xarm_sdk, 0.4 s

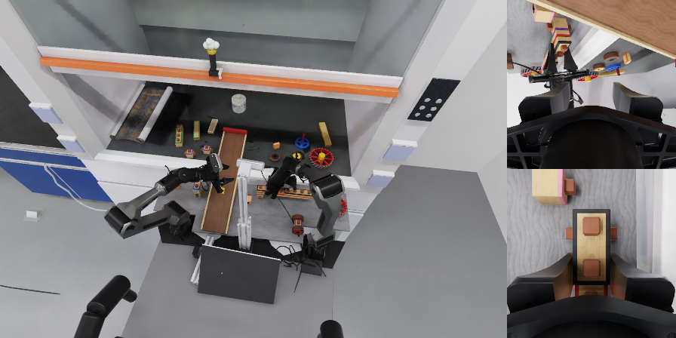R 216 -56 -10, -5 39 -92, 100 5 -4, 31. L 179 115 131, 53 -66 -53, 84 51 20, 55. Camera -461 -101 1108, 57 10 -82, 17 -98 1
right.set_servo_cartesian([215.5, -55.9, -10.1, -177.6, -23.4, 91.8])
right.set_gripper_position(309)
left.set_servo_cartesian([178.7, 115.0, 131.3, 159.0, 55.5, 103.5])
left.set_gripper_position(543)

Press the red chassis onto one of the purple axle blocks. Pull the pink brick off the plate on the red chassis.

right.set_servo_cartesian([205.6, -68.0, -29.8, -174.8, -23.4, 92.2])
right.set_gripper_position(149)
left.set_servo_cartesian([178.9, 115.2, 131.3, 159.0, 55.4, 103.6])
left.set_gripper_position(556)
